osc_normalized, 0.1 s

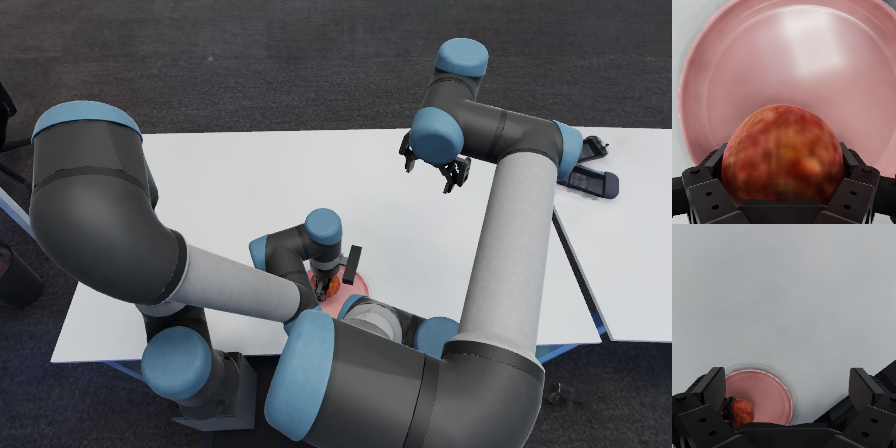R 331 -258 362, 1 -3 -100, -66 -75 1, 85. L 236 -32 55, 0 0 -100, -95 30 0, 67. Camera -193 -31 999, 55 -3 -84, -5 -100 1

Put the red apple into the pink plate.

[0.000, 0.000, 0.000, 0.000, 0.000, 0.000, -1.00, 0.000, 0.003, -0.006, 0.000, 0.000, 0.000, 0.36]
